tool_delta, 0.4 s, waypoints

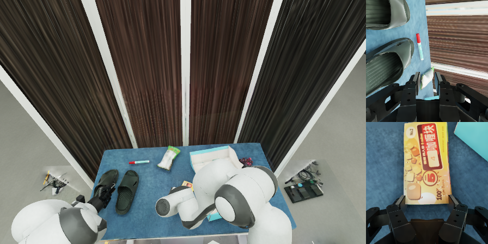R -44 1135 408, 18 92 36, 89 1 -46, 65. L -403 985 441, 32 41 86, 8 -91 40, 25. Camera 1154, -1 73 69, 100 2 0

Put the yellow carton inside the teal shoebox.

R495503497498501500460 L500500500500500500499
